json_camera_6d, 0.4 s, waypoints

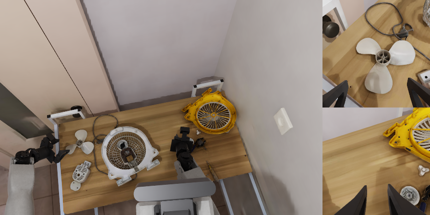R 94 146 1396, -4 -45 89, 99 11 9, 29. L -497 194 1392, 56 -18 80, 72 58 -37, 84. Camera 1429, -1 -42 -91
{"right": {"position": [0.094, 0.146, 1.396], "rotation": [0.137, -0.888, -0.440, 0.990, 0.105, 0.095], "gripper": 0.029}, "left": {"position": [-0.497, 0.194, 1.392], "rotation": [0.400, -0.793, -0.460, 0.722, 0.582, -0.375], "gripper": 0.084}}

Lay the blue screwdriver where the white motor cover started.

{"right": {"position": [0.163, 0.214, 1.407], "rotation": [0.333, -0.901, -0.279, 0.934, 0.356, -0.039], "gripper": 0.030}, "left": {"position": [-0.496, 0.194, 1.392], "rotation": [0.400, -0.792, -0.460, 0.722, 0.582, -0.375], "gripper": 0.084}}
